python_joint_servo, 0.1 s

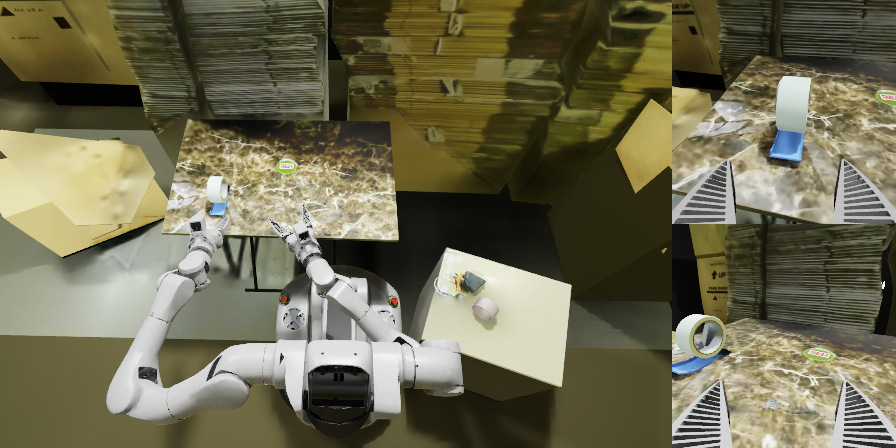R joints -79 -4 -47 -112 14 -37 -26, 571 196 86, 86 45 -25, 46 -89 0, 118. L joints 124 60 -38 -129 -88 38 37, 531 460 94, 81 15 -56, 18 -98 0, 106. Camera -140 5 1311, 48 1 -88, 2 -100 0
right.servo_j([-1.374, -0.062, -0.825, -1.962, 0.246, -0.641, -0.456])
right.gripper.move(0.118)
left.servo_j([2.169, 1.041, -0.659, -2.255, -1.539, 0.670, 0.644])
left.gripper.move(0.106)

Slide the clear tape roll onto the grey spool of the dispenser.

finish()
